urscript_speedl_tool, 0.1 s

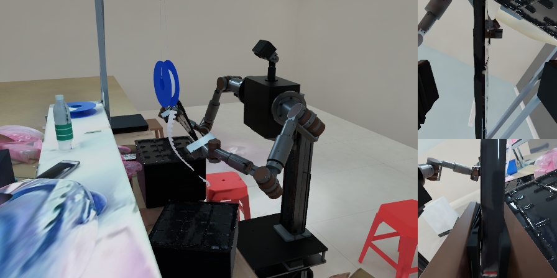R -195 652 2173, 32 1 -95, -86 43 -29, 7. L -64 653 1789, -32 0 95, -85 44 -29, 67. Camera 1774, 0 34 94, 100 0 0

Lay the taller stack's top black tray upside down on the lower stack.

speedl(in_tool([0.000, 0.000, 0.000, 0.00, 0.00, 0.00]), a=5) # right
rq_move(255) # right
speedl(in_tool([0.002, 0.012, 0.050, 0.00, 0.00, 0.00]), a=5) # left
rq_move(23) # left
